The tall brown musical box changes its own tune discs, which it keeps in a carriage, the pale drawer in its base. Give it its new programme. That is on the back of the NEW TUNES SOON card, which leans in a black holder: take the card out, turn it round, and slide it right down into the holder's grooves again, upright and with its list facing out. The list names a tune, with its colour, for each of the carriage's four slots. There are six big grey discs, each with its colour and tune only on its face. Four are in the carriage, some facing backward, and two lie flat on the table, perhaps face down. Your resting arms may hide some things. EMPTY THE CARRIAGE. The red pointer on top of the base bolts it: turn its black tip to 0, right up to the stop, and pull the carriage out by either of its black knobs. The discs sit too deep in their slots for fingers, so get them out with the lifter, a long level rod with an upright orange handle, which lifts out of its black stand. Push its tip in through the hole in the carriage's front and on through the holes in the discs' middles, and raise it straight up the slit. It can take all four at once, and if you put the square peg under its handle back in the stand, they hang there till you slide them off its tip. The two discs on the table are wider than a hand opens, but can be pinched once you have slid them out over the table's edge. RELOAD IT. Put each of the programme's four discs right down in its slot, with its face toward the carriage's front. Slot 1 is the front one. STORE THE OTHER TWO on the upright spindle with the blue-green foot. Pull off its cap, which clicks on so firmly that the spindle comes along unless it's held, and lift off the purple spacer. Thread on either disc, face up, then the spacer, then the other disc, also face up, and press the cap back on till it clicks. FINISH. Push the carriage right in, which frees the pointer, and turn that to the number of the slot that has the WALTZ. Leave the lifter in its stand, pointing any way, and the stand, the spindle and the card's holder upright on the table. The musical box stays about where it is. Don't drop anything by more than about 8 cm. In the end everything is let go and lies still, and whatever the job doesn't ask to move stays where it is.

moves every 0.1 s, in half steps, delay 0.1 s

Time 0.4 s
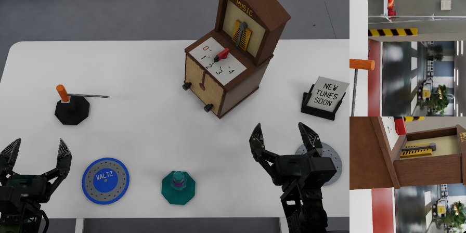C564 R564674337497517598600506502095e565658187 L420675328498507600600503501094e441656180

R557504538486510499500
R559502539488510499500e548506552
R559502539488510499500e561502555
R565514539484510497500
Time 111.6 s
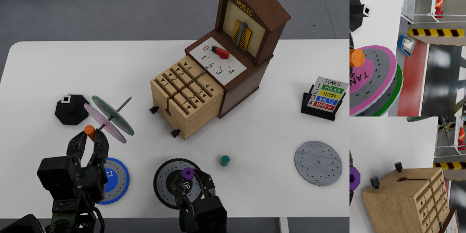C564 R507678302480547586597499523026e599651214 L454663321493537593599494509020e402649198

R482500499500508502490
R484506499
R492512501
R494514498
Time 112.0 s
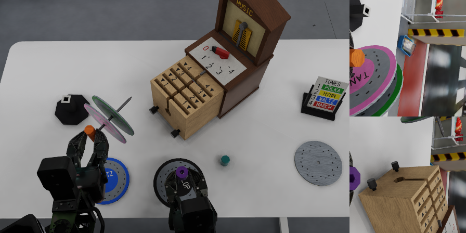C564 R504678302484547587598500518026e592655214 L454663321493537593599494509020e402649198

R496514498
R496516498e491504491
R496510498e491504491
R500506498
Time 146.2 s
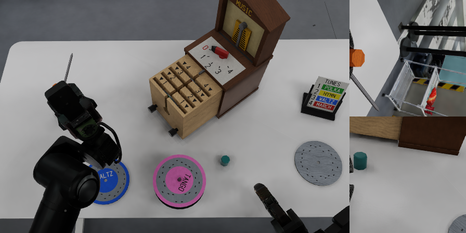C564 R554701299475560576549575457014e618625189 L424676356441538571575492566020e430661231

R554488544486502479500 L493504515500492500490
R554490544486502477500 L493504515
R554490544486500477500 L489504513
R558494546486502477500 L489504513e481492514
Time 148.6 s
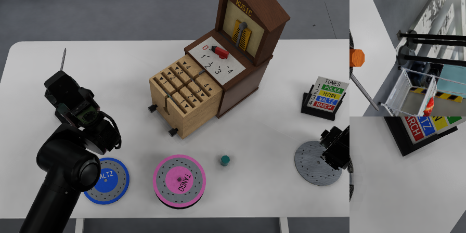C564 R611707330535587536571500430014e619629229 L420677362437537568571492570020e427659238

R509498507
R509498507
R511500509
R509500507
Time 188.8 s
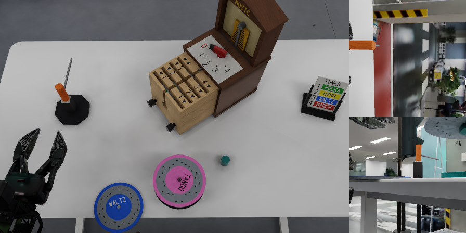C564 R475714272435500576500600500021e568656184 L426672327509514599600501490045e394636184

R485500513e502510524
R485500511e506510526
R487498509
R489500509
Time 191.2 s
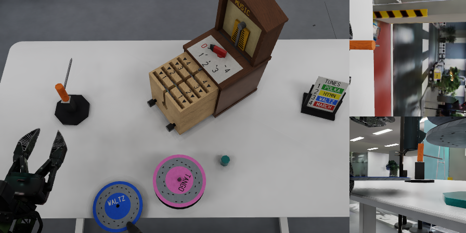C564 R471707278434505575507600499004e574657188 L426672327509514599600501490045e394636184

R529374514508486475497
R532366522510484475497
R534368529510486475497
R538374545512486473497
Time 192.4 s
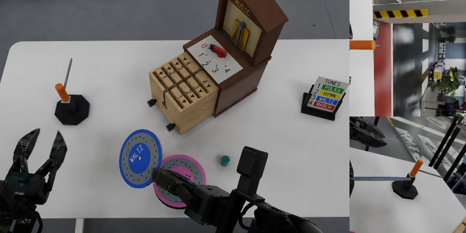C564 R490661299430546555563576517004e609642221 L426672327509514599600501490045e394636184

R523434558512484473497
R529444568512486471497
R530450570512486469497
R528454570510488469497
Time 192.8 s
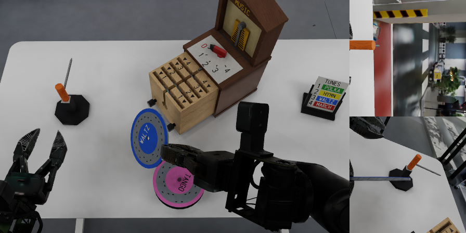C564 R495652309435558549575560529004e610636240 L426672327509514599600501490045e394636184

R523456568510486471497
R522462571510486471497
R524468572508486471497
R520476573508486471497
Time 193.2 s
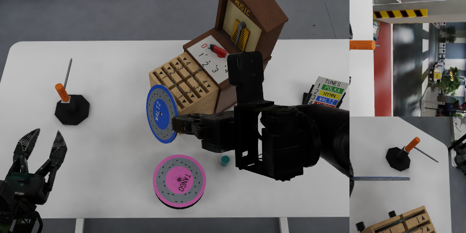C564 R501646321445569546583540539004e606626258 L426672327509514599600501490045e394636184

R522482574508486471497
R518490569506486471497
R518492569506486469497
R513496559506486469497
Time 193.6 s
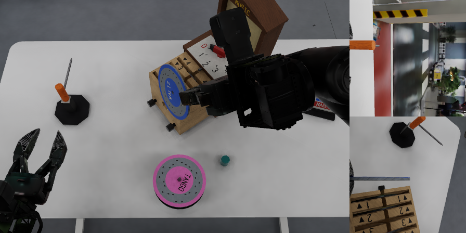C564 R506645335456579544585520549004e599616272 L426672327509514599600501490045e394636184

R510496551506486471497
R507500542504488478497
R505498538503492484497
R504500530501496492497
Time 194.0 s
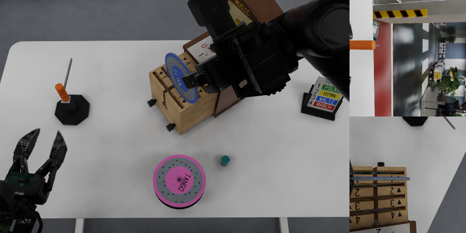C564 R509645345468584543582503557004e591607280 L426672327509514599600501490045e394636184

R502500526
R502500522e500480504
R502496520e504474504
R507498517
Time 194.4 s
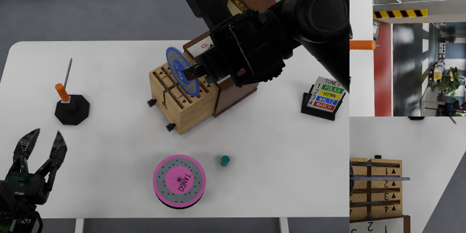C564 R510646350469585542581501558004e588603282 L426672327509514599600501490045e394636184

R507500517
R503502514
R501500514
R499496508e508478501
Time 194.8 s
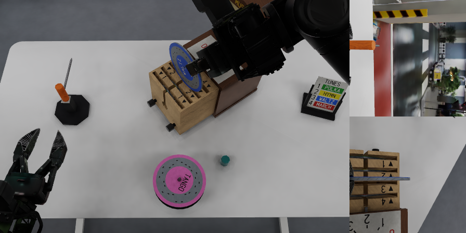C564 R511647353470585543582500558004e588601283 L426672327509514599600501490045e394636184

R499496510e508474501
R507498513
R503498508
hold
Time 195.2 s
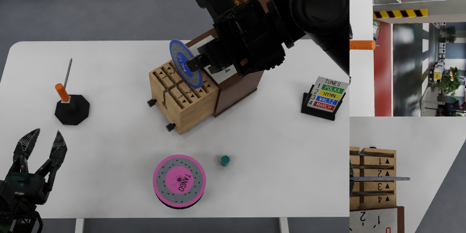C564 R512646355469585543582500558004e588598283 L426672327509514599600501490045e394636184

hold
hold
hold
hold
hold
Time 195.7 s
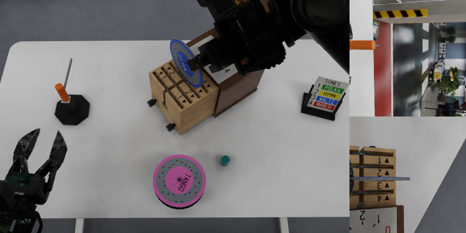C564 R512646355469585543582501558004e588598283 L426672327509514599600501490045e394636184

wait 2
R498506500
R498514500502500498497
R498518500
R498518496
R494516494e510498495
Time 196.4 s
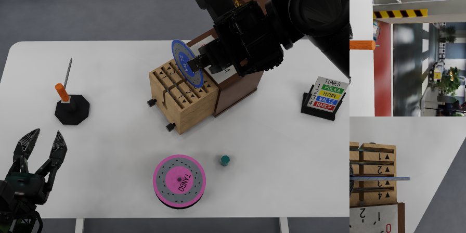C564 R512648356470585544582499557004e588599283 L426672327509514599600501490045e394636184

R495522492e512498495
R497534490
R499546488
R501560484
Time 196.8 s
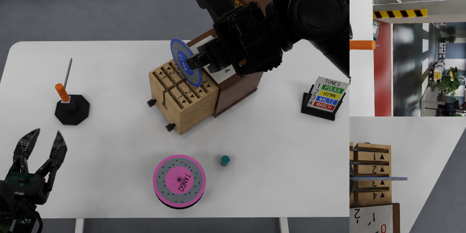C564 R511647357469584545582500557004e589598283 L426672327509514599600501490045e394636184

R500500500500500500497
R500500500500500500497
R500504504
R498496500
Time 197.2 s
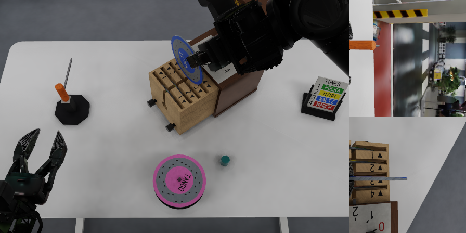C564 R512647358469583546583500556004e589598283 L426672327509514599600501490045e394636184

R498494500
hold
hold
R498498496498500500497
R497498492498498498497
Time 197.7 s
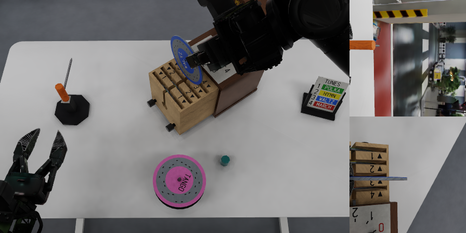C564 R511647358469583546583500556004e589597283 L426672327509514599600501490045e394636184

R497500492498498496497
R497502492496498496497
R498500494
hold
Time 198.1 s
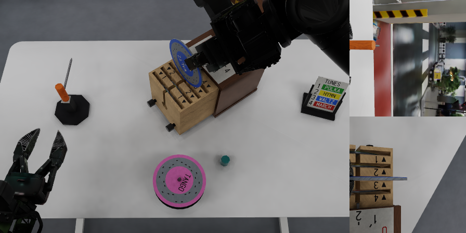C564 R511647356470585544582500558004e588597284 L426672327509514599600501490045e394636184

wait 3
R500504500
R498508500
R498510498
R496512496
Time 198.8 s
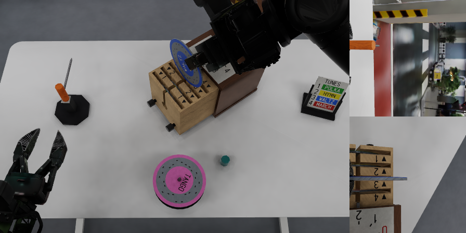C564 R511647357470585544582499557004e588596284 L426672327509514599600501490045e394636184

R498512496
R496512496e510496495
R496512496e510496495
R498508496
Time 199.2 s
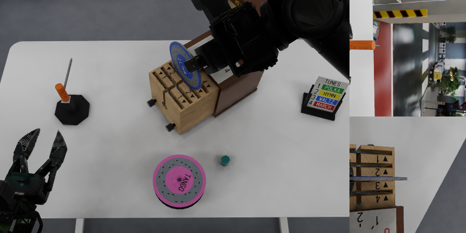C564 R511650357470585543582500557004e588597283 L426672327509514599600501490045e394636184

R498512496
R498518496
R500524494
R500526494
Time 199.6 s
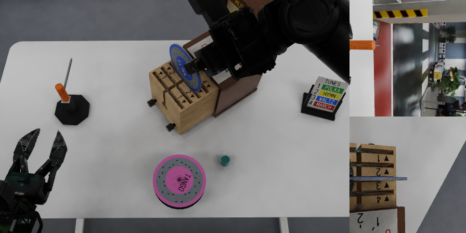C564 R510652357470585543582500557004e589598283 L426672327509514599600501490045e394636184

R500526494
R498524494
R498524494
R498524494
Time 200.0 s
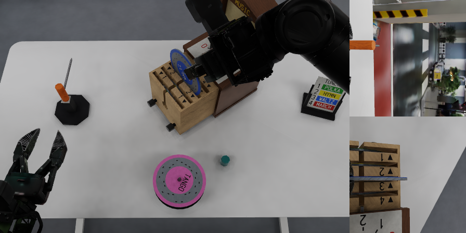C564 R511657357470585543582500557004e589600283 L426672327509514599600501490045e394636184

R498526494
R498524496
R498524494
R498524494
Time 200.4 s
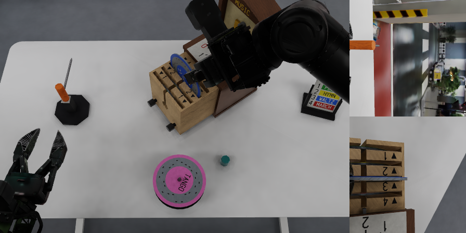C564 R511661357470585543582500557004e589602282 L426672327509514599600501490045e394636184

R498524494
R498524494
R496522494
R496520494
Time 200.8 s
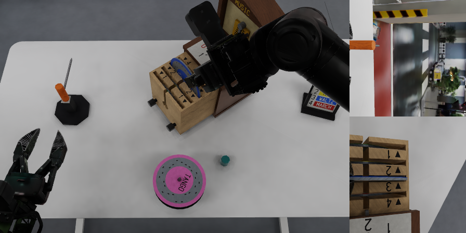C564 R511666357470585543582500557004e590605281 L426672327509514599600501490045e394636184

R496516494
R496516496
R496510496
R496510496
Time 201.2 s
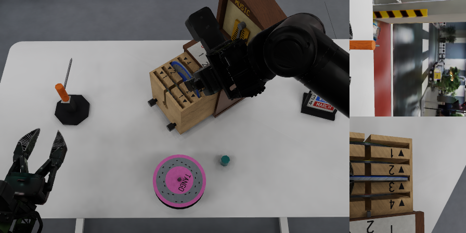C564 R511669357470585543582500557004e590606281 L426672327509514599600501490045e394636184

R496512496
R496510496
R496510496
R496512498
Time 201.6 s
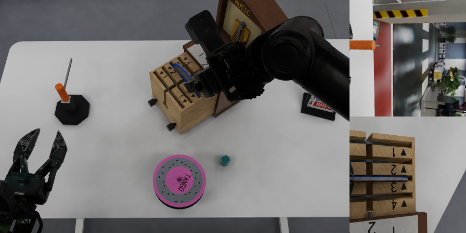C564 R511671357470585543582500557004e590607281 L426672327509514599600501490045e394636184

R496510498
R496504496
R496500496
R496500498
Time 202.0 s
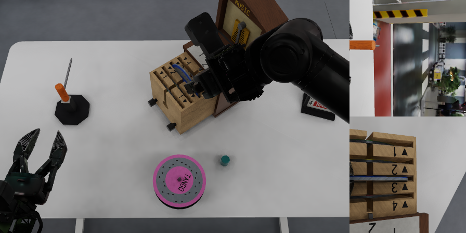C564 R511672357470585543582500557004e589607281 L426672327509514599600501490045e394636184

R496500498
R496500496
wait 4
R498500498500498502540 L500500500500500500460
R498500500500498502540 L500500500500500500460
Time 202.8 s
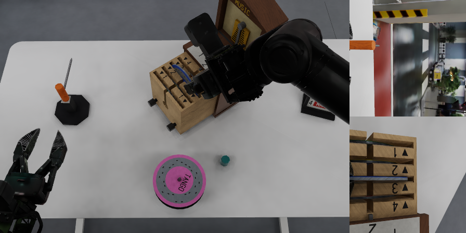C564 R511672356470585543582500558006e589607281 L426672327509514599600501490041e394636184

R502500500500500500538 L500500500500500500464
R502500500500500500521 L500500500500500500483
R500500500500500500509
hold
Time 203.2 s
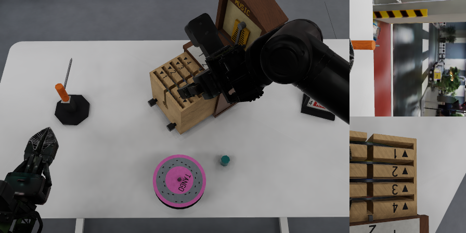C564 R511673356469585543582500558045e590607281 L426672327509514599600501490000e394636184

hold
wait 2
R506470494 L523504510496508502500
R511442485 L544508523490518505500
R509446493 L538500521492514505500
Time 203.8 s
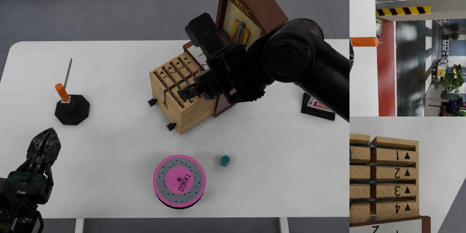C564 R511670355469585542582501558047e591607280 L429674327513518598599502487000e393636186

R517482481506502502500 L540498523493514507500
R527508460506504502500 L554506526489520507500
R532532447506508504500 L563500535489524507500
R530544451508508505500 L563502535489524507500
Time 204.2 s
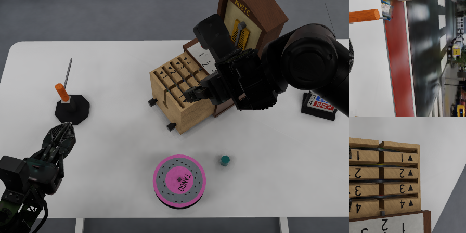C564 R515666350469583547583499556047e598608276 L438676332524526593596505474000e389636195

R530554445508508503500 L565502535489524507500
R530552445508508503500 L561502535489522509500
R528552446506508504500 L561502535487522509500
R530552447506508504500 L561502535487524507500
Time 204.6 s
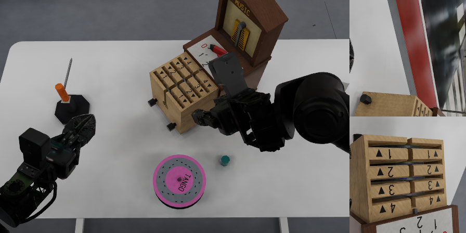C564 R520675341470578555586498550047e608615264 L451678338537537585590506458000e386637208

R530554445508508503500e537532433 L561500537489524507500
R527556442506508504500e535528431 L559504537489522509500
R525556442506508504500 L559502535489522507500
R528552446508508503500 L557500534489522507500
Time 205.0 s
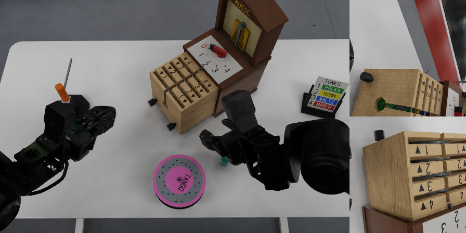C564 R525684332471573562589497545047e615620252 L463680344548548573582506443000e388639224

R527556442506508504500 L547500530489522509500
R527556442504508504500 L542498527487522509500
R524550446504508504500 L534500523487522509500
R520546452506506504500 L532496522489522507500
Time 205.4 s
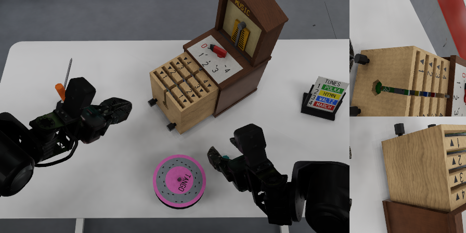C564 R531692323473567569592497539047e620622241 L472682348556558559571504429000e393638240

R517538461506506504500 L524500518489522509500
R515536463506508504500 L521500516487522509500
R514530471506510504500 L517498515492512505500
R514532473506508502500 L515498515498504502500
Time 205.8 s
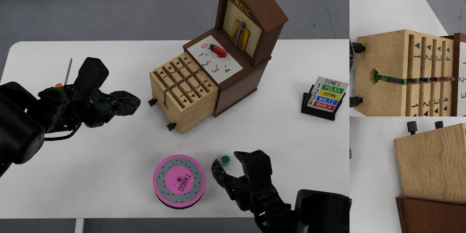C564 R533697317474561575594498534047e621623234 L477682351560566545559500419000e396634252

R519530482508510501500 L515504509
R519530482506510502500 L517500509
R515528483506510502500 L515500509
R515524487506510502500 L515502509
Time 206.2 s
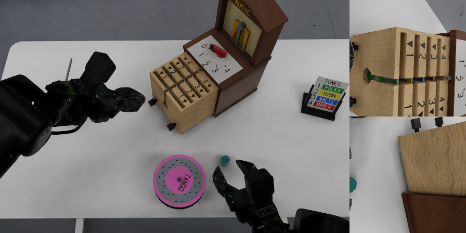C564 R534700314477555580596498528047e621626231 L480682353561567543558500419000e399634255

R511522489502506502500 L506500506
R511520491504506500500 L508500505
R513518493508508501500 L509500509
R511520491504506500500 L509500507
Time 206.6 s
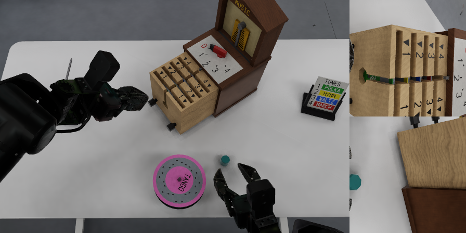C564 R535702312480550584597500524047e619629229 L482683354561567543558500419000e400635256

R513522489502506500500 L502498504
R511518493506508502500
R511520491504506500500
R507518493
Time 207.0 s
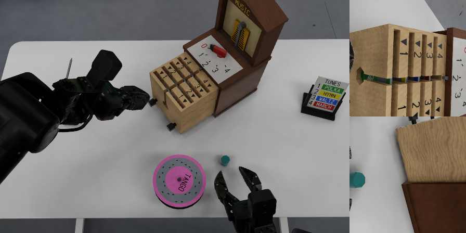C564 R536703311482546587598501520047e618632227 L483683354561567543558500419000e401635257

R508510499
R508510499
R508510499
R508510499
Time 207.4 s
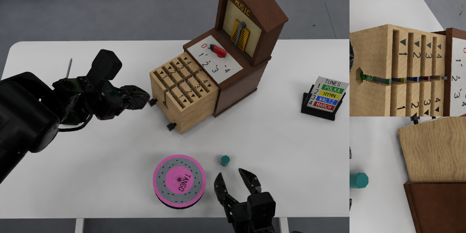C564 R536704310483546587598501519047e617632226 L483683354561567543558500419000e401635257

R506506500
R504504500
hold
hold
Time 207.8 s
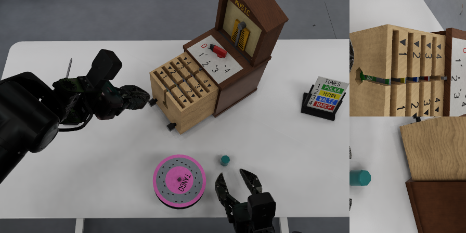C564 R537705310483546587598500519047e617633226 L483682354561567543558500419000e401635257

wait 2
R497508512 L515500509
R492518525 L528500518
R490516531 L538498521
R492512531 L534500523
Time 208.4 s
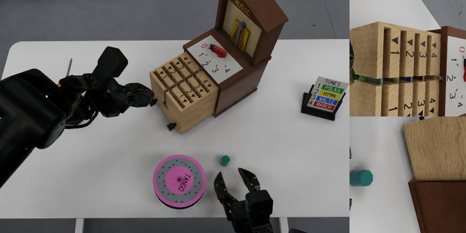C564 R536708312483547587598500519047e616634227 L486683357560567543558500419000e404635260

R494508525 L540500529
R496506522 L547500534
R496506520 L553498536
R496504520 L551496534
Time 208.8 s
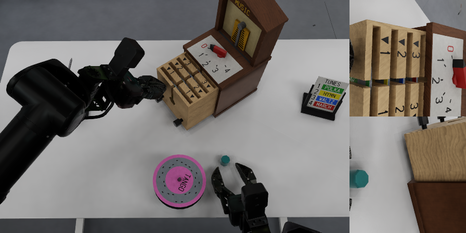C564 R535710316483547587598500519047e614636229 L495683363560567544558500419000e412635266

R495504518 L544496529
R498504520 L538498525
R498504520 L534498521
R497504518 L530498520
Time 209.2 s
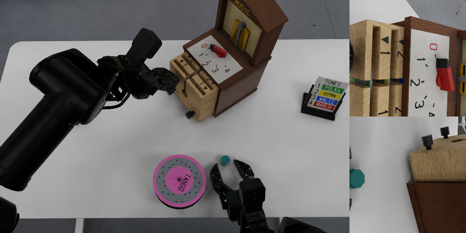C564 R535712319484547587598500519047e612638230 L503683368560567544558500419000e421634271

R497500514 L525498516
R499498508 L521498514
R498498506 L519498511
R498498504 L517498509
